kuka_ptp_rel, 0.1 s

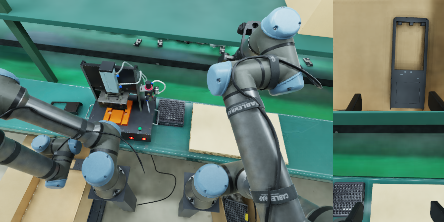R joints -73 -55 -110 -78 84 16, 377 -271 419, 48 2 -88, -1 -100 -3, 88. L joints 6 -130 -152 10 91 3, 100 516 -166, 0 0 -100, 100 5 0, 87. Camera -196 -48 930, 56 3 -83, 9 -100 3

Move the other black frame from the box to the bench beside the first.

L: PTP_REL {A1 -0.33, A2 -2.36, A3 0.52, A4 2.27, A5 0.32, A6 0.55}
L: GRIP(87.6)
